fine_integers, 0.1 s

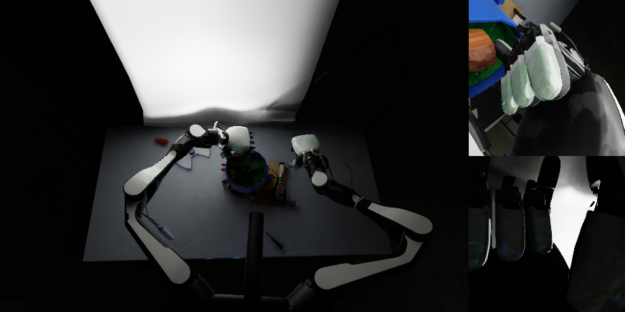R 476 -163 146, 14 66 -74, -98 0 -19, 33, tips 44 99 66, 49 43 74, 19 76 -1, 32 72 -13, 47 73 -29. L 470 48 132, -31 -20 -93, 29 -95 11, 34, tips 13 -100 67, 19 -43 74, 9 -76 -4, 27 -74 -14, 44 -77 -30. Camera -31 42 1209, 42 2 -91, 5 -100 0
47576,-16299,14617,-18078,16746,4808,3342,4357,9914,6557,4851,4343,7433,1927,7595,-112,3215,7223,-1292,4663,7268,-2864,47008,4778,13244,29110,4084,-5091,3373,1320,-10027,6693,1903,-4276,7367,899,-7587,-426,2710,-7413,-1418,4434,-7711,-2974

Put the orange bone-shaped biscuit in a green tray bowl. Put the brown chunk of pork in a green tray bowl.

47579,-16314,14621,-18085,16741,4814,3037,4357,9917,6558,4853,4261,7458,1927,7595,-112,3214,7222,-1294,4662,7268,-2865,47005,4716,12572,29092,4087,-5084,1367,1302,-10113,6709,1900,-4254,7374,899,-7587,-427,2710,-7413,-1418,4440,-7715,-2964
